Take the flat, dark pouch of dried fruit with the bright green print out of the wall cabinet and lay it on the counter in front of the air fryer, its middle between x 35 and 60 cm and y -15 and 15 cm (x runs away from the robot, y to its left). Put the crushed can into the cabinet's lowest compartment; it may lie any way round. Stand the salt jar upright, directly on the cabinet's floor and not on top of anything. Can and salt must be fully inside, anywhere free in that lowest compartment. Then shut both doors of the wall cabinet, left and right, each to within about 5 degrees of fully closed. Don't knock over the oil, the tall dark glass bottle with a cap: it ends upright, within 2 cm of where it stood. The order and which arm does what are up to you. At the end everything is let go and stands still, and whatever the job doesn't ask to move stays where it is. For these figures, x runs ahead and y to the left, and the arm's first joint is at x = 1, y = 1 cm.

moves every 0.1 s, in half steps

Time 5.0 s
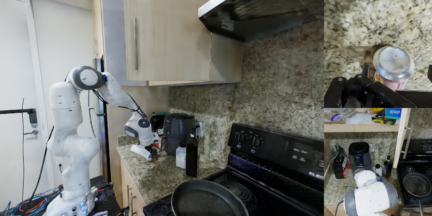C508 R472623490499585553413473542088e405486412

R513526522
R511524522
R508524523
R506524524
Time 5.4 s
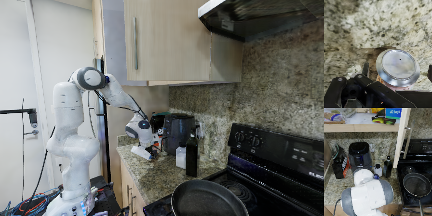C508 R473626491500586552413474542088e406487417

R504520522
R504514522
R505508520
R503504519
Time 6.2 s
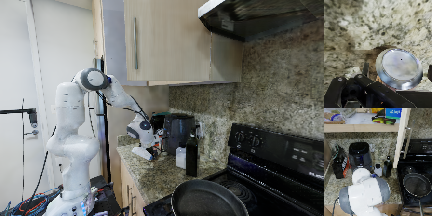C508 R473628493498585552413473541088e407488421

R501504502
hold
hold
hold
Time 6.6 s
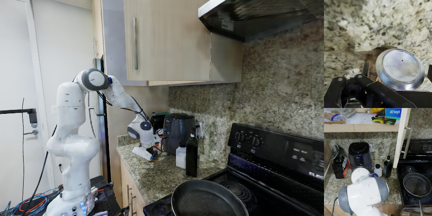C508 R473628494498586552413473541088e408488422

hold
hold
hold
hold
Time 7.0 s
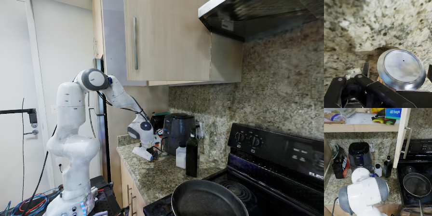C508 R473628494498585552413473541088e408488422

hold
hold
hold
hold
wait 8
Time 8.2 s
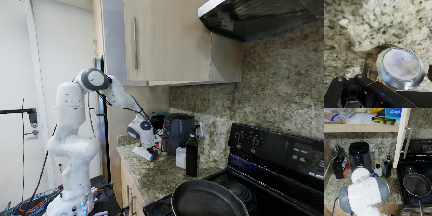C508 R473628494498585552413473541088e408488422

R499502498500500500460
R498500499500500500460
R500500500500500500460
R500500500500500500460
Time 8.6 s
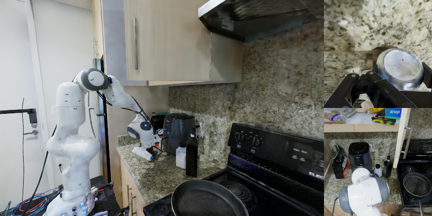C508 R473628494498585552413473541064e408488422

R500500500500500500460
R500500500500500500460
R500500500500500500460
R500500500500500500460
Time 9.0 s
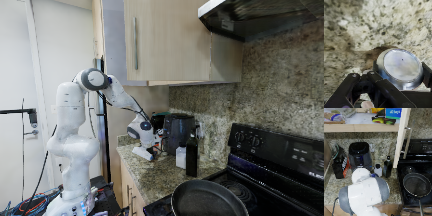C508 R473628494498585552413473541064e407488421

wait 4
R501466496
R501432490
R498386483500504500490
R496350478502508499490
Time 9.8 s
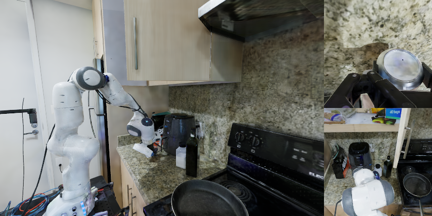C508 R474620493496586551412473539064e405486413

R487328478504510499490
R480320476507514498490
R471322476506514500490
R468330473504514501490
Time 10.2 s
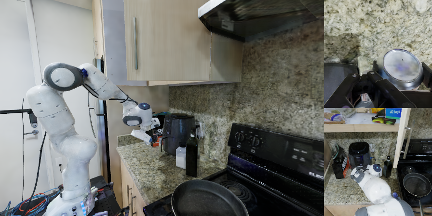C508 R473594491500584554413473542064e392486390

R468336473501514502490
R470342473499516504490
R474344474499516504490
R477344477499516504490
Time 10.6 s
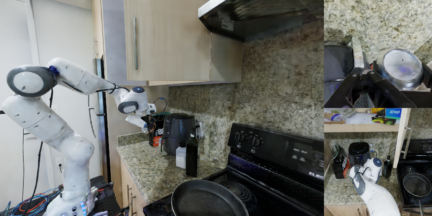C508 R469569488503583556416472546064e376491377

R481344478496516505490
R485344479496516505490
R491344481496518505490
R495344480496520505490
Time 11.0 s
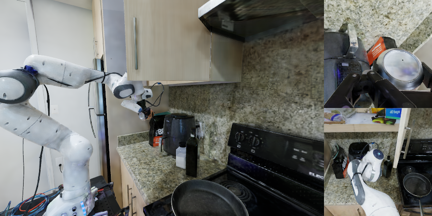C508 R465544485505581558418470550064e366496372

R503346482495522503490
R509346484495524503490
R518346488497528503490
R525346490497530503490
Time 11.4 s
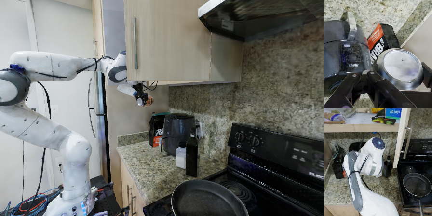C508 R464519482512579560423469556064e362497372

R535348493497534503490
R545348496498536501490
R556350499499538502490
R565350503499542502490
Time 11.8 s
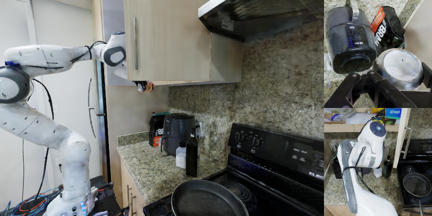C508 R466495480522576561431468565064e362496376

R573352506501544502490
R581352508501546502490
R585352509502548501490
R589352510502550501490
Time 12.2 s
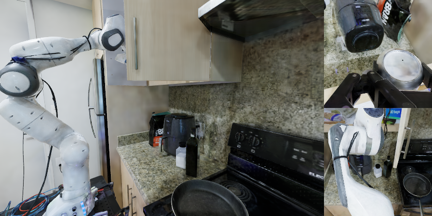C508 R473471479536573558444467576064e366492384

R602358522504548501490
R613364533504548501490
R620402547503538503490
R624434561501530504490
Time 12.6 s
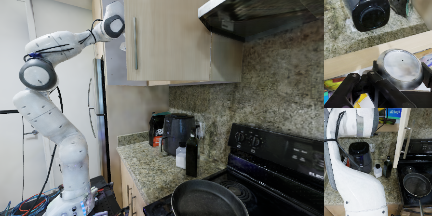C508 R483452482549569553457465584064e375487395

R623460567500524506490
R603476555500520506490
R599490556500516506490
R594502559501514504490
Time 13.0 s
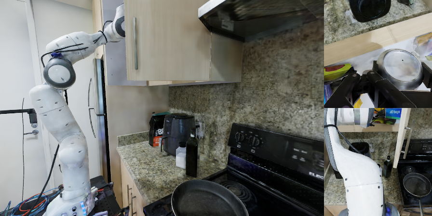C508 R495449490551569551462465586064e387485404

R597508564499512504490
R586510557499510504490
R591512562501510504490
R594514567501510504490
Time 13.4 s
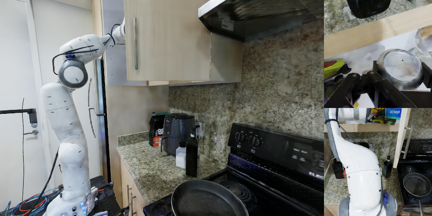C508 R504450497551570550463465586064e397485410

R600518573501510502490
R588516564501508502490
R588524566501508502490
R584528565501508502490
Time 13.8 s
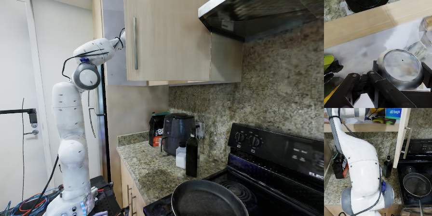C508 R513452504551570550464465586064e407487417

R580532563501508502490
R572532561501508502490
R557536551501508502490
R543538541501508502490
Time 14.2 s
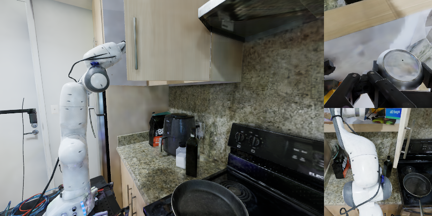C508 R520456510551571549464465587064e414489421

R533536532502508501490
R526534526504508501490
R523536523502508501490
R519538522502508501490
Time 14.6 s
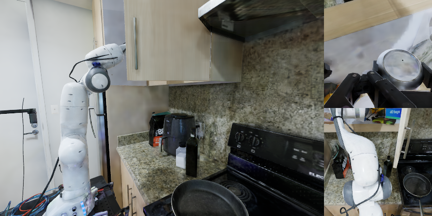C508 R523459512551570550464465586064e414490422

R516538519502508501490
R514538516501508502490
R512536516501508502490
R511530513501508502490
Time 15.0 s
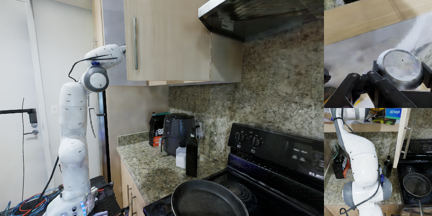C508 R523461512551570549464465587064e413489421

R511524513501508502490
R511522513502508501490
R513520514502508501490
R513520514502508501490
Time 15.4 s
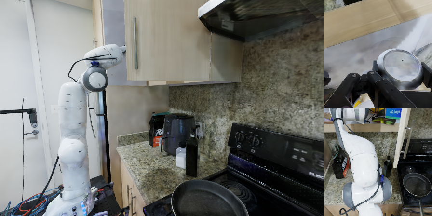C508 R524462513551570549465465587064e412489421

R511518511501506502490
R508512508
R505504504
R506500500
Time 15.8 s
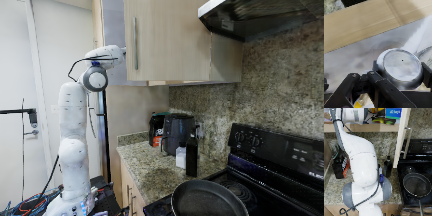C508 R524464514552570549467464587064e412489421

R504500499
R504500499
hold
hold
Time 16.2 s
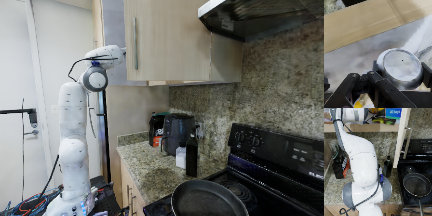C508 R525464514552570548468464587064e412489421

hold
hold
hold
hold
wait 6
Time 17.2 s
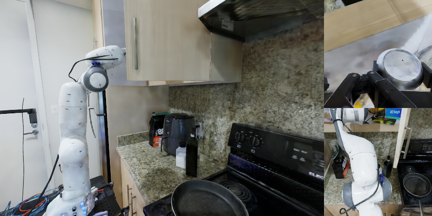C508 R525464514552570548468464587064e412489421

hold
hold
R481474485498498499525
R465448470498498499525
R438422446498500499525
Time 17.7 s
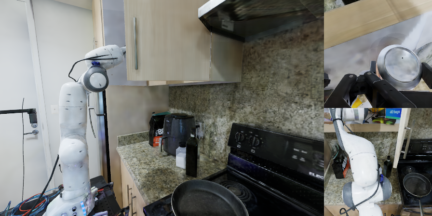C508 R523461512552570549468464587075e412489421

R417406425498500499518
R412428414496498499509
R413456410494498500500
R419482411490496499500
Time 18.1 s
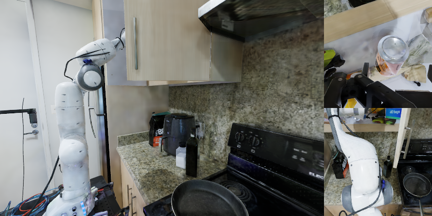C508 R513448502554569548467465588088e407487417

R438504433491496502500
R466526428478490496500
R491544421465486490500
R515554415456484486500
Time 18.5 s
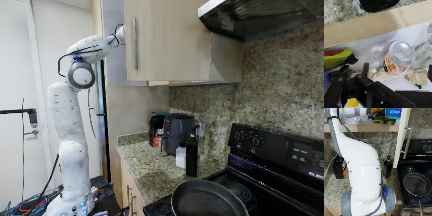C508 R510449493555571543462475589088e402486413

R528558412450484484500
R532556413447484481500
R534554414447484481500
R532548415447484481500
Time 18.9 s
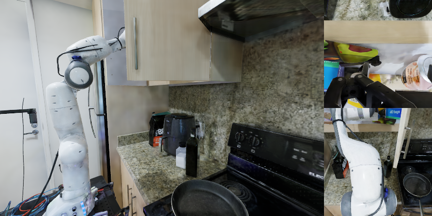C508 R517457482559575529454501589088e400485411

R531544417448484479500
R529538423448482479500
R528534427448482477500
R527532433448480477500
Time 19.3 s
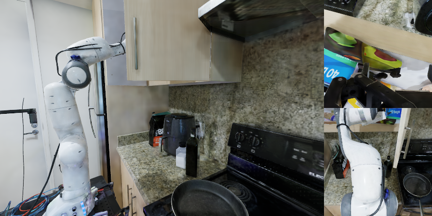C508 R524462473564575515449528581088e399485410

R524530436448480479500
R521528439448480479500
R518524441448482479500
R515522444447482481500
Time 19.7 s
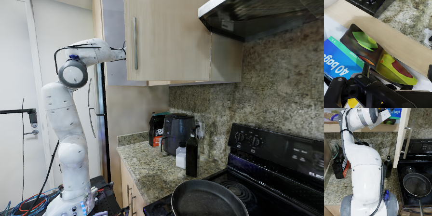C508 R529466466570571501446552566088e397485409

R512520447447480481500
R511518453447480481500
R508514457447480481500
R499510465460486487500
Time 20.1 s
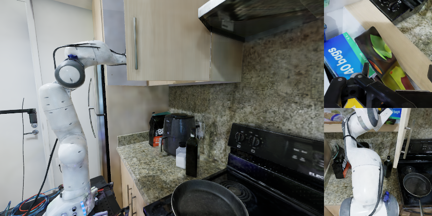C508 R533468460576564491446571545088e394485407

R496510470464486488500
R495506472466488489500
R495506472466488489500
R497506472466488489500
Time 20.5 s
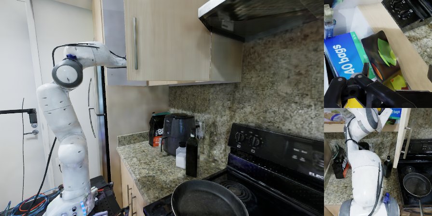C508 R535470458579559485447579531088e393485406

R497506474466488489500
R497506474466486487500
R494504478472488490500
R488504482479492492500
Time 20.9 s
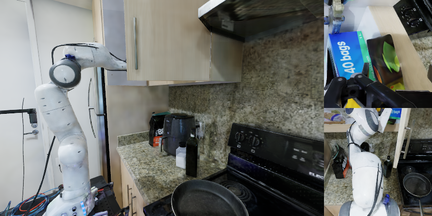C508 R537470455582553481449584516088e391485405

R485500486487496494500
R485498488493496496500
R484498489495498496500
R486498490495498495500
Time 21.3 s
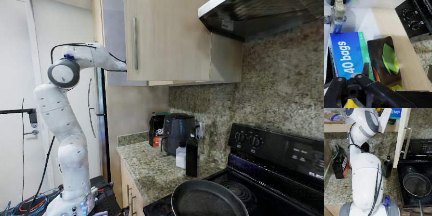C508 R536470455583552480450585513088e390485405

R488498492
R491500495
R495502496
hold
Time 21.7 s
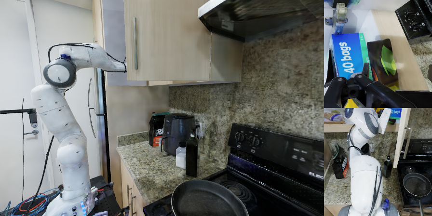C508 R534471454584550480451586512088e387485404

hold
R504498501
R504498501
R504498501
R504498501
R504498501
R504498501
R504498501
R504498501
R504498501
R504498501
R504498501
R504498501
hold
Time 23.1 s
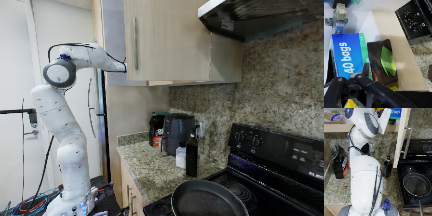C508 R535470454584550480451586511088e387485404

hold
hold
hold
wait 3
R508500494496500491500
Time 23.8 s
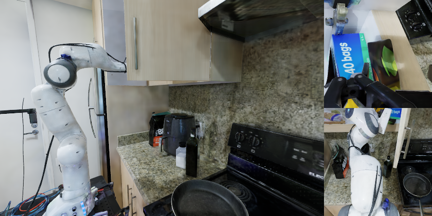C508 R535470453584550480452587512088e387485404

R516502488495500480500
R526506480492498469500
R525514476493498467500
R516518473492498469500
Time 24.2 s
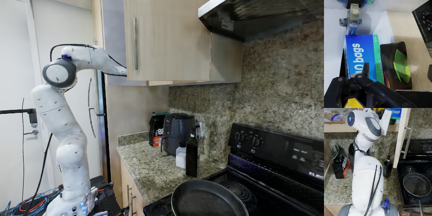C508 R541469452591535478466594508088e387485404

R500518479495498480500
R491514481497498482500
R488508482497498482500
R491508481497500481500
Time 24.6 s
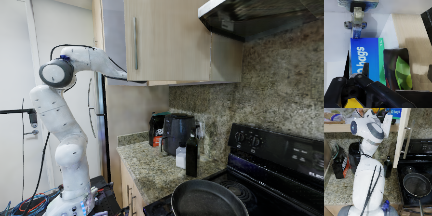C508 R544469450594525478476597506088e385485404

R495510482497500482500
R496512484497500482500
R493510488496500484500
R488508491498500491500
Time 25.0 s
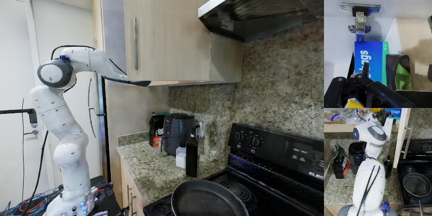C508 R546470448596516477484599504088e385485404

R483506493
R480504497
R480504497
R482504497
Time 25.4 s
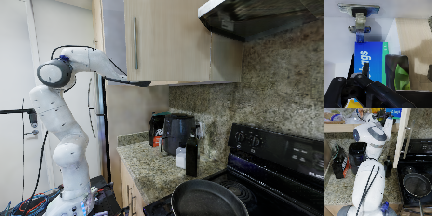C508 R546470447596515477485599504088e384485404

R485504496
R488504497
R494502498
hold
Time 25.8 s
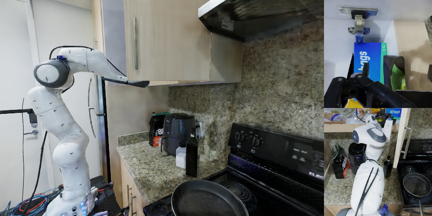C508 R544471447596515477486599504088e382485404

hold
hold
hold
hold
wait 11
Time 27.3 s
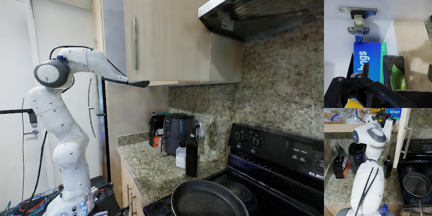C508 R544471447596515477485599504088e382485404

hold
hold
hold
hold
R498502499500500500460
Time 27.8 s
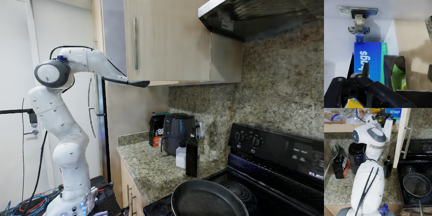C508 R544471447596515477486599504087e382485404

R498502499500500500460
R498502499500500500460
R498502499500500500460
R498502499500500500460
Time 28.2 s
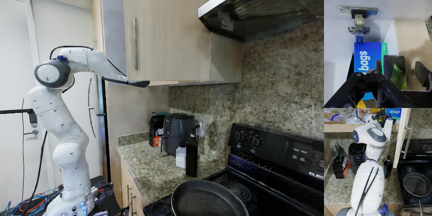C508 R544471447596515477486599504050e382485404

R498502499500500500460
R498502499500500500460
R498502499500500500465
R498502499500500500475
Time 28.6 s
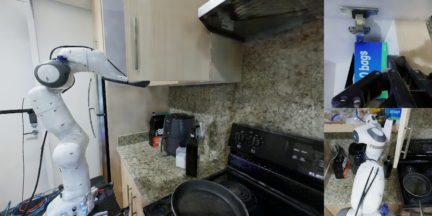C508 R544470447596515477486599504013e382485404

R499502498500500500484
R499506498500500500489
R499506498500500500489
R499506498499500502489
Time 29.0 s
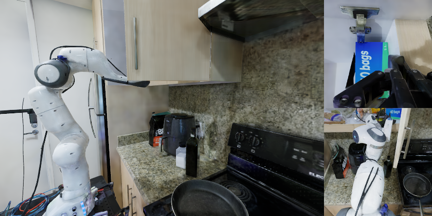C508 R544470447596514477486599504011e382485404

R499506498
R499506498
R499506498
R499506498
R486492492
R473478484
R447470475
R424464469
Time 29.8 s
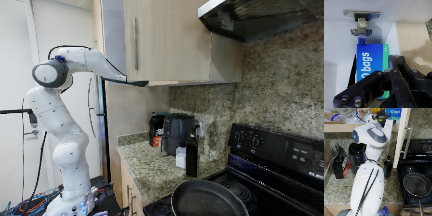C508 R541469446596515477486599504011e379486403

R413464468
R403476469
R396490469499500504490
R391502468500502506490
